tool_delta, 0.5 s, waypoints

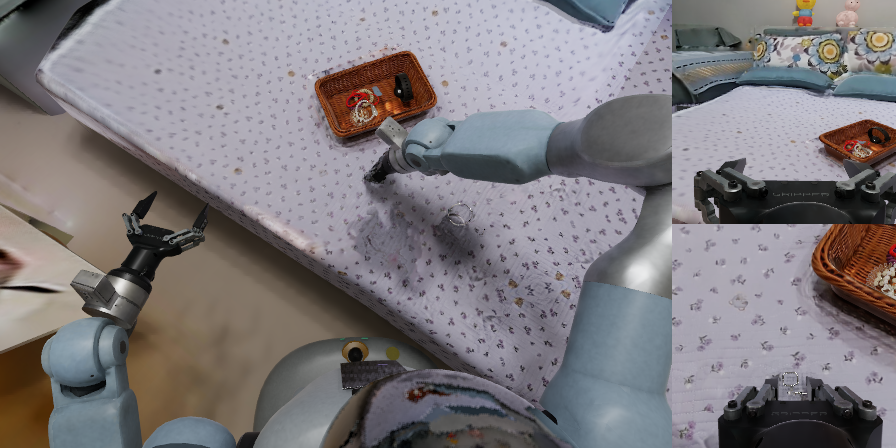R 88 910 454, -31 92 25, 61 -1 80, 30. L -286 662 283, 25 26 93, 97 -3 -25, 104. Camera 926, 0 94 33, 100 0 0

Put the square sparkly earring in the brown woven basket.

R499500502500500500485
